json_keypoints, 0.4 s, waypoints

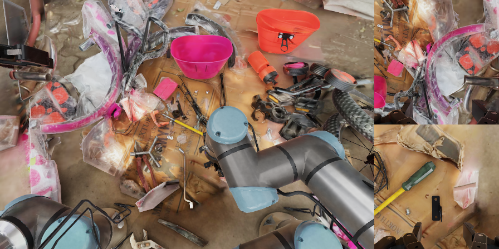R 233 -70 114, 0 0 -100, -92 -39 0, 64. L 378 366 420, 49 2 -87, -1 100 2, 87. Camera 84 -6 764, 39 4 -92, 2 -100 -3
{"right": {"points": [232.9, -69.3, 234.0, 271.7, -53.7, 114.0, 194.5, -86.0, 114.0]}, "left": {"points": [319.6, 364.4, 525.0, 377.6, 420.0, 421.1, 378.3, 312.9, 419.4]}}

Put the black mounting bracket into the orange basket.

{"right": {"points": [235.0, -77.6, 174.7, 258.8, -67.4, 54.6, 210.6, -87.7, 54.8]}}
